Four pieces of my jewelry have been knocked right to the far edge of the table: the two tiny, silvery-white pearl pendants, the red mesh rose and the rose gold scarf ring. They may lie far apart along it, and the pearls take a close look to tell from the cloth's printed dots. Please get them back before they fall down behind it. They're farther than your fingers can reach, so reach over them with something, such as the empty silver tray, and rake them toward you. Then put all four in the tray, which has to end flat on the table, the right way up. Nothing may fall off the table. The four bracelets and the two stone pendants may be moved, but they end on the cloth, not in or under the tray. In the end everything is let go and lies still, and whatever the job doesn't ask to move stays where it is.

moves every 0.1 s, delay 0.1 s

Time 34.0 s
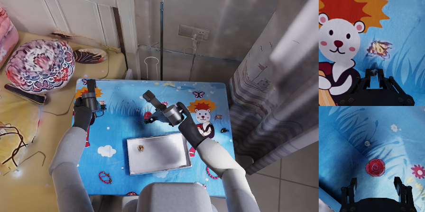C565 R491810377462585537570500571073e566745292 L421823390495596529598500518015e417731296

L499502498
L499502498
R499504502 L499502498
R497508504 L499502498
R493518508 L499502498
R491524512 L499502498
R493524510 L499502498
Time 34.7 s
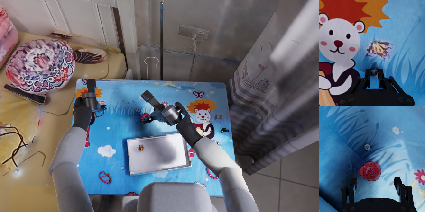C565 R488814380461584537570501572073e562743293 L421823390495596529598500518015e417731296

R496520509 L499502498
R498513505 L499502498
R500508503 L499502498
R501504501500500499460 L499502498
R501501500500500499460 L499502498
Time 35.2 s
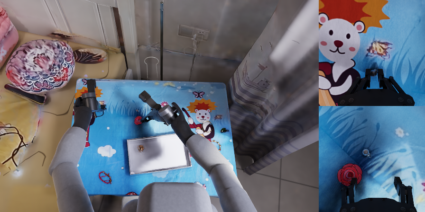C565 R485821383462585537570501572067e554740296 L421823390495596529598500518015e417731296

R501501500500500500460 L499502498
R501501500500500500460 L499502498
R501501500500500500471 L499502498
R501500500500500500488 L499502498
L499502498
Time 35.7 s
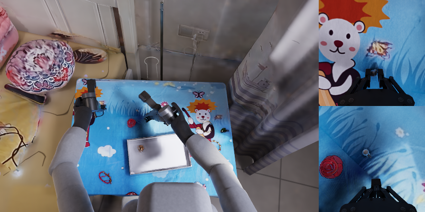C565 R486821383462585537570500572000e554740296 L421823390495596529598500518015e417731296

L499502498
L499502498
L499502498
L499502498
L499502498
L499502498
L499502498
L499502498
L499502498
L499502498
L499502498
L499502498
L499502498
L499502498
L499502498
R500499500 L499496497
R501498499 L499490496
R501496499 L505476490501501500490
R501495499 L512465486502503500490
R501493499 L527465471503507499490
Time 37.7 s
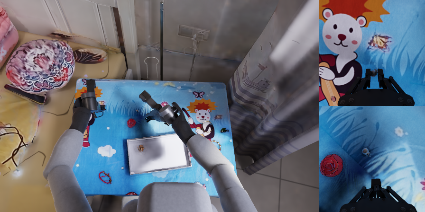C565 R486820383462585537570500572000e555741296 L421817386494596528598501518014e412732291

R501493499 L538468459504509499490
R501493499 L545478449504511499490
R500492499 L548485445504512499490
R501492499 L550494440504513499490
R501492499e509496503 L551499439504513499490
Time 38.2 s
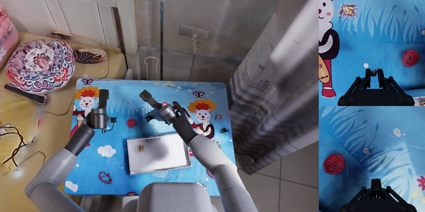C565 R487817382462585537570500572000e558741295 L441804365499593535600500501014e399735275

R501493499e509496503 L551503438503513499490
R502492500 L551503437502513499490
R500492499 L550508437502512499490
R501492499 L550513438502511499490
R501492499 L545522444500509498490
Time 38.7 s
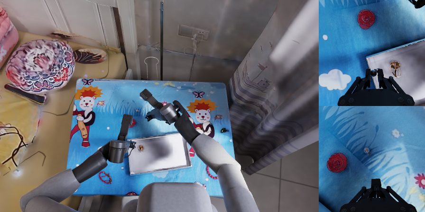C565 R488813381462585537570500572000e562741296 L466806337507590542598502481014e396739264

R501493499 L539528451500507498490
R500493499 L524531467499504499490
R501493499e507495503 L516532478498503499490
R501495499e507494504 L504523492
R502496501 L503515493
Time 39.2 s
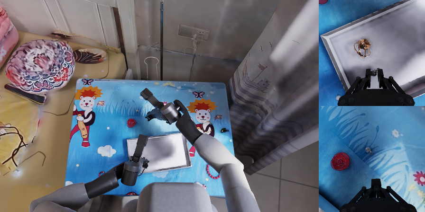C565 R488810380461585536570501571000e564740296 L480818323511589543596501472014e401745260

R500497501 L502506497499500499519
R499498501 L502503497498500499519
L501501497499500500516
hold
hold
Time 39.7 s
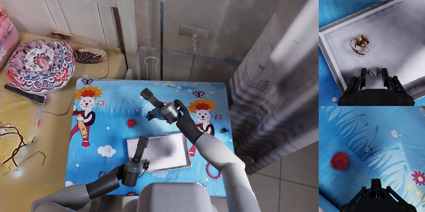C565 R488810380462585537570501572000e565740297 L480821322511590543596501472030e401746260

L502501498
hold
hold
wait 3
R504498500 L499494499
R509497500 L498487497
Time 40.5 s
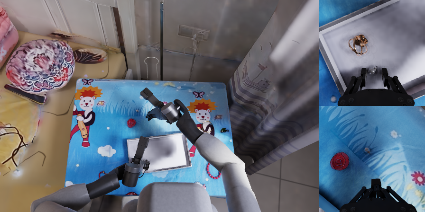C565 R488809380462585537570500572000e566740297 L480821321512590542596500472030e401746260

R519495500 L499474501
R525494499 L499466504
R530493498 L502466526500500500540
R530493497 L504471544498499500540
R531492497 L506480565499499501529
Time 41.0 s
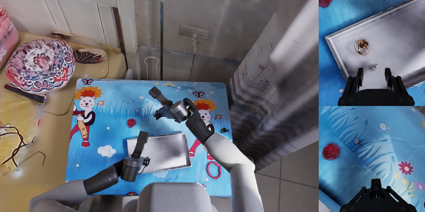C565 R500806381462585537570500572000e575739295 L480809325512591539596500472052e402744264

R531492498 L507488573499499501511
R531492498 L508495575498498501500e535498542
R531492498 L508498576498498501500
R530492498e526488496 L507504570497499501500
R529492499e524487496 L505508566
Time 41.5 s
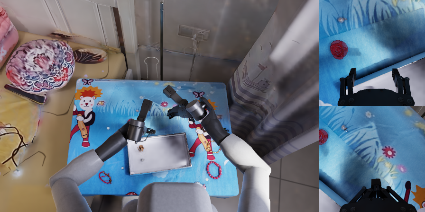C565 R515803380461585537570501572000e588737293 L483806360510593535596500473070e416743284

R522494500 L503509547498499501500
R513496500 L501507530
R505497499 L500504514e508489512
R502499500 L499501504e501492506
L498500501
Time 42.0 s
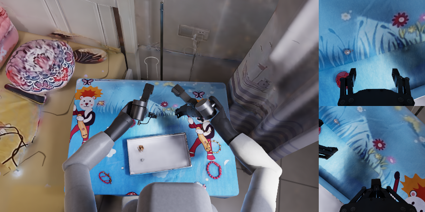C565 R523801380462585537570500571000e594733292 L485809378510594533596499474070e427737296

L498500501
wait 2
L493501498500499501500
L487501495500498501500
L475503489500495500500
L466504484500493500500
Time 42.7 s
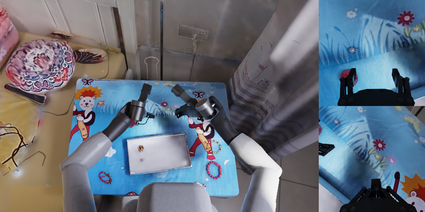C565 R523801380462585537570500572000e594733292 L481809377508594533597500476070e424737294

L461507483500493500500e467499482
L464507484500494500500e469497483
L474516492500496501500
L486525498
L495527502
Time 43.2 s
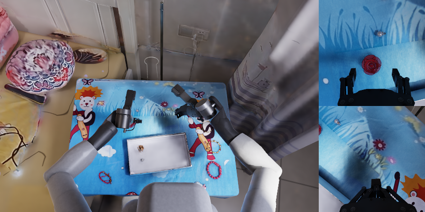C565 R523801380462585537570500572000e594733292 L465813371504594535599501486070e412737287

L499526504
L502517503
L501509502
L501503502500499500460
L502501500500499500460
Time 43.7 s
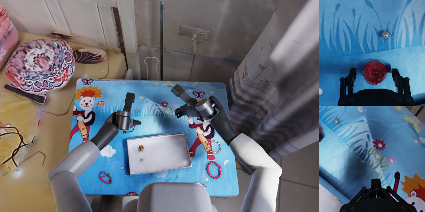C565 R523801380462585537570500572000e594733292 L464822372504594534599501487065e415739288

L501500500500500500460
L501500500500500499460
L501500499500500500463
L500500500500500500463
L501500499500500500463
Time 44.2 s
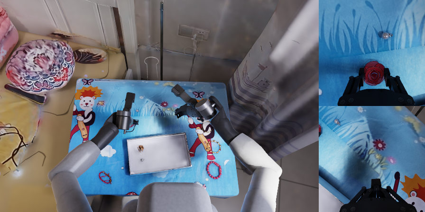C565 R523801380462585537570500572000e594733292 L464822373504594534599501487038e415739288

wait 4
L500495499
L500490498
L502478494500501500490
L506468490
L519465480502504499490
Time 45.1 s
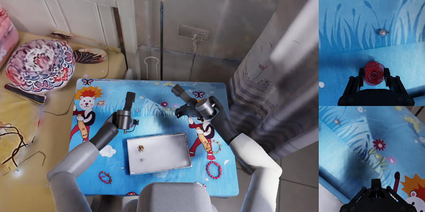C565 R523801380462585537570500572000e594733292 L465816370504594533599501487038e414739287

L530468471504506499490
L542480460504508498490
L548489456504509498490
L549502452503509499490
L550510453503509499490
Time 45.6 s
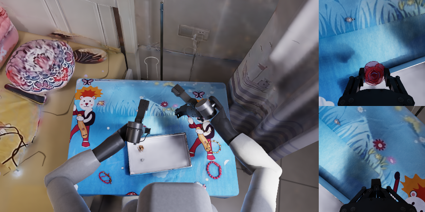C565 R523801380462585537570500572000e594733292 L483805355509592539597501477038e412741283

L540523460502507499490
L531531468501504499490
L517532480
L509530489
L501521497
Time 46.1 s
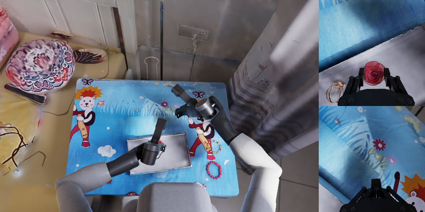C565 R523801380462585537570500572000e594733292 L500816341513590542595500469038e418749279

L500512497
L500505499500501500518
L500503500500501500518
L499502500500500500516
L498501501500500501505
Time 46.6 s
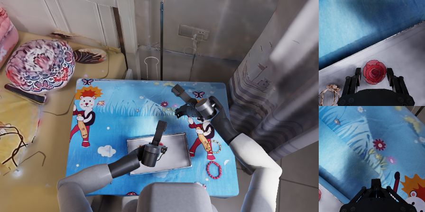C565 R523801380462585537570500572000e594733292 L500820340514590541595500469052e419749278

hold
hold
hold
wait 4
L500494498
L500488497
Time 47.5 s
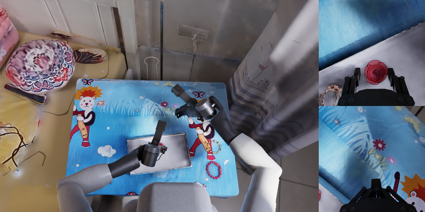C565 R523801380462585537570500572000e594733292 L500820340513590541595501469054e419749278

L498475499
L494467502
L487467521499497499486
L480472536498496500485
L470481555497494502489
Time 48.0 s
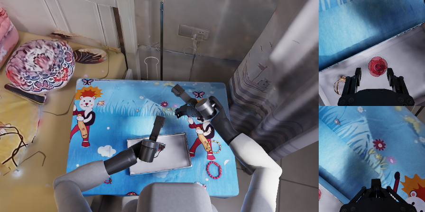C565 R523801380462585537570500572000e594733292 L496808342513591539595499470047e417746281

L467489561496494502500
L466495566496493501500
L467498564496493501500
L469504560496493502500
L471508557496494501500
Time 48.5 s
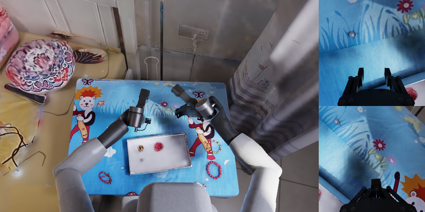C565 R523801380462585537570500572000e594733292 L479806371507595532598500479041e420738292

L479508540497496501500
L484506526499497501500
L495503511e505489509
L498501503e500493505
L499499502
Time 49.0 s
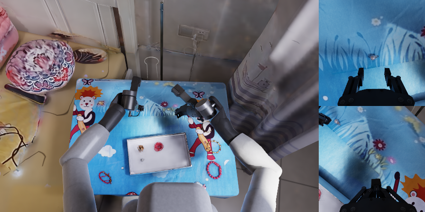C565 R523801380462585537570500572000e594733292 L471809385505596529599500484041e426731300

hold
hold
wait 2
L500505502
L500511503
L501521505
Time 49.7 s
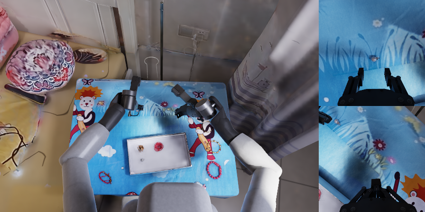C565 R523801380462585537570500572000e594733292 L470810386504596529599500484041e427730301

L503529507
L502527506
L501522504
L500513503
L500507501
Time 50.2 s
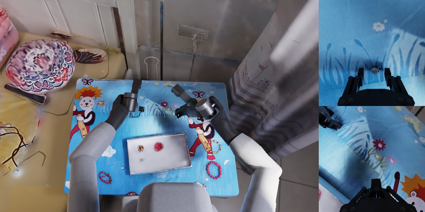C565 R523801380462585537570500572000e594733292 L471822389505596529599500484041e435731303

L501503501500500500460
L501502501500500500460
L501502500499500500472
L501501500500500500485
L501501498500500500485
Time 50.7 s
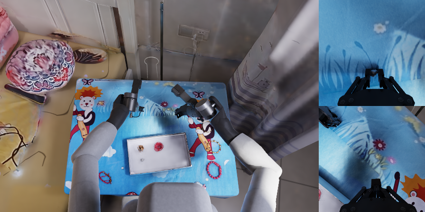C565 R523801380462585537570500572000e594733292 L471823390505596529599500485016e437731303

L501501498500500500485
L501502498
L501501499
Le501497502
hold
hold
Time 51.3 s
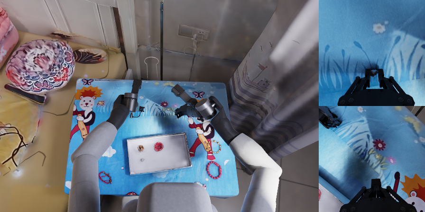C565 R523801380462585537570500572000e594733292 L471823390505596529599500485016e436730303

hold
hold
hold
hold
L500495498
L500489497
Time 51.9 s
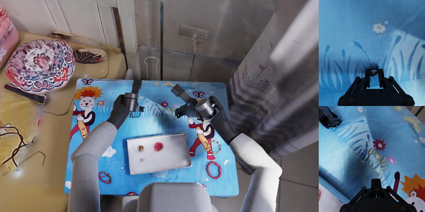C565 R523801380462585537570500572000e594733292 L471823390504596529599500485016e435730303

L502475492501501500490
L505465486
L513463468503504498490
L519465454504506498490
L523477441504507497490
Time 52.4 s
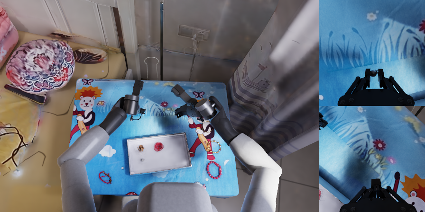C565 R523801380462585537570500572000e594733292 L474810379504595530598501482016e423732298

L525484436505508497490
L525494431505508498490
L526499430505508498490
L525506429504508498490
L525510429503507498490
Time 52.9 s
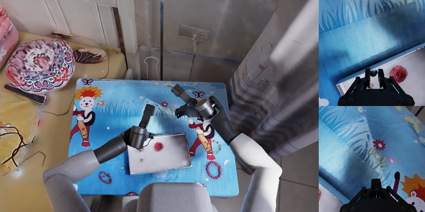C565 R523801380462585537570500572000e594733292 L487805348511592538595501470016e410738284

L521520440502505498490
L517528450501504498490
L510532468
L507531481
L501520495
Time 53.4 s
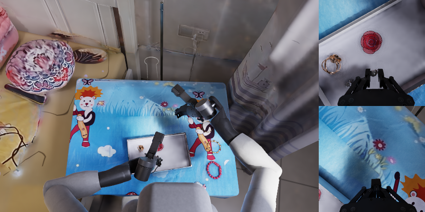C565 R523801380462585537570500572000e594733292 L496816325516590541593500463015e409745275

L500512498e503506494
L501504502501500500518e502505495
L501501501500500500518
L501499502500500500515
L500499502
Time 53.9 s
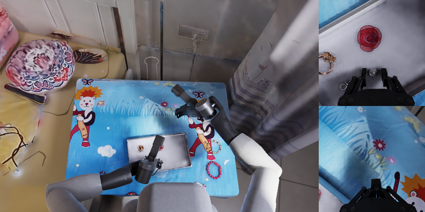C565 R523801380462585537570500572000e594733292 L496821323516590540593500462030e410747273

L500499502
L500499502
L500499502
L500499502
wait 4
R503498499500500500540 L499493499
R505497498500500500540 L499487497
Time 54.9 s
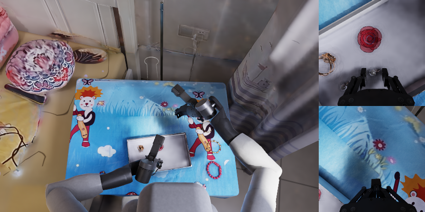C565 R523800380462585537570500572005e595733291 L496821323516590540593500463031e410747273

R511494495500501500540 L494473497
R514491493500501500540 L489464497
R517490493500500500530 L474463506
R517490492500500500517 L462467511
R517490492 L453472517
